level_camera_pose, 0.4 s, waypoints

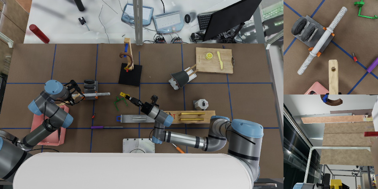R -96 1057 236, -86 -14 49, -12 99 7, 7. L -484 1128 236, -9 100 0, 63 6 -77, 14. Camera 1460, 0 97 23, 100 0 0
R476764309414486549488599507007 L379782309491600500563506423014

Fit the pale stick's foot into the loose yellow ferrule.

R476764309414486549488599507000 L417765321488599504501504400000
